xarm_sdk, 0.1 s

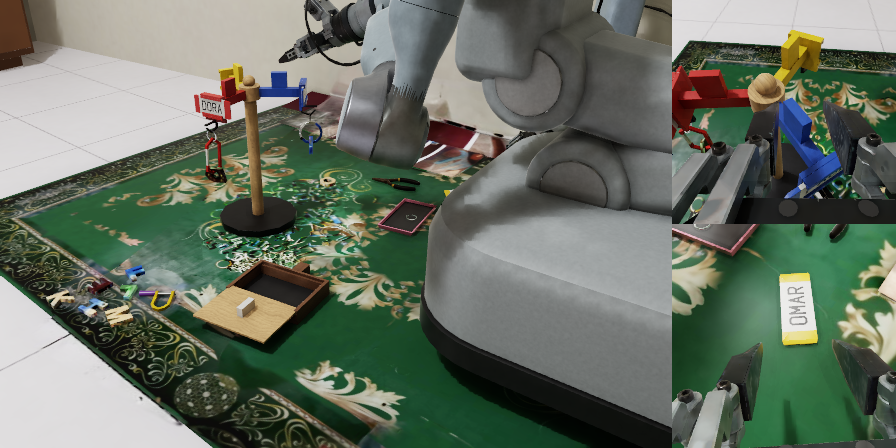R 157 -391 59, 56 43 -71, 61 -79 0, 52. L 467 1 373, 88 3 -47, 3 -100 0, 32. Camera -365 993 696, 51 -71 -48, -81 -58 -1
right.set_servo_cartesian([156.7, -391.2, 59.2, -179.8, -44.9, 37.6])
right.set_gripper_position(433)
left.set_servo_cartesian([467.3, 0.7, 373.4, -180.0, -61.9, 1.6])
left.set_gripper_position(268)

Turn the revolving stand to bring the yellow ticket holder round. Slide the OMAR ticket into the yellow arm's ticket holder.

right.set_servo_cartesian([155.4, -397.2, 55.4, -180.4, -44.7, 37.8])
right.set_gripper_position(435)
left.set_servo_cartesian([467.3, 0.7, 373.5, -180.2, -61.9, 1.8])
left.set_gripper_position(271)
